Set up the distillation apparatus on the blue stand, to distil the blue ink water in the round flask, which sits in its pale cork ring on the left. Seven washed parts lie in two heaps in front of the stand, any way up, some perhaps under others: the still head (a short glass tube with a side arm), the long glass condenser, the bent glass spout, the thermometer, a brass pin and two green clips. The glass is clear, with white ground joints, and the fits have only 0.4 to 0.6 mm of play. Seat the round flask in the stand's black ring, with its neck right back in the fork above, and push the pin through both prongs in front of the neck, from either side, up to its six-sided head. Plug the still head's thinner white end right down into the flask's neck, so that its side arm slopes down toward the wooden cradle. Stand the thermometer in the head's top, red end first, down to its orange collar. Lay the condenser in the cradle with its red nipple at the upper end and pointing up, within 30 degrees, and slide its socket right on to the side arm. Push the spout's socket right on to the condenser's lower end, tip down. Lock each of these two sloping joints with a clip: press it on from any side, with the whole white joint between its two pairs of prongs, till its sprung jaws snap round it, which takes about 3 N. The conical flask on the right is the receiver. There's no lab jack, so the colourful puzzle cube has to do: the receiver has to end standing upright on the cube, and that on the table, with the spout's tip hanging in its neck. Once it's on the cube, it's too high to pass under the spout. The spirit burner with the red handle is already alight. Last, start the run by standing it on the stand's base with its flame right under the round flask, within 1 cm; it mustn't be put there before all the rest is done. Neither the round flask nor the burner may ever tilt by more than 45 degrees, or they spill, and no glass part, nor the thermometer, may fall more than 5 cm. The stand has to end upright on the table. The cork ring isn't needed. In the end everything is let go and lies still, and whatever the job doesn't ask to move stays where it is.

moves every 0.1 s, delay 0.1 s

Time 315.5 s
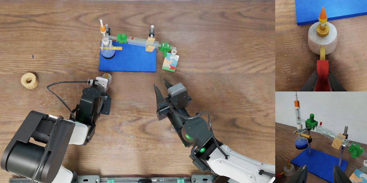C571 R516675317455506589589501545031 L468723328514565575598502480012

L500489509504498499490
L499491506503498500490
L499493504503499500490
L499493503
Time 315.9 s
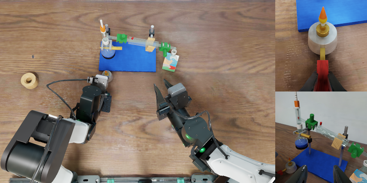C571 R516675317455506589589501545031 L468721330514563576598501481012

L500495502
L500497501
hold
hold
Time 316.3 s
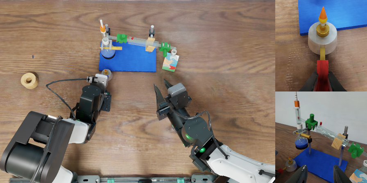C571 R516675317455506589589501545031 L468720331513562577598501482012

L501500503
L501502505499500500490
L501503505
L501505506
L500509504497500501490
